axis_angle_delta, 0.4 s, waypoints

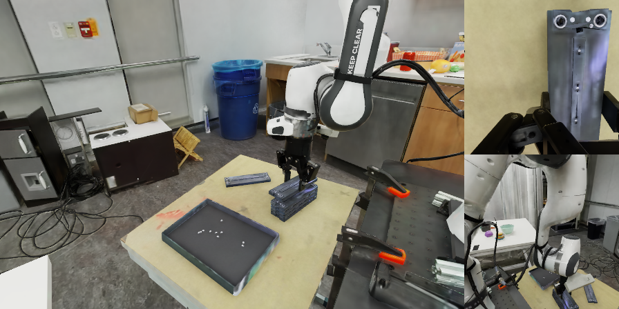R 399 -102 -32, 0 1 -100, -96 29 0, 53. Camera 180 489 398, 54 -70 -47, -81 -59 -4

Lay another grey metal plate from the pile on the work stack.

position: -0.7 0.1 -0.9; rotation: -0.32 0.16 0.93 2.1; gripper: 1.3
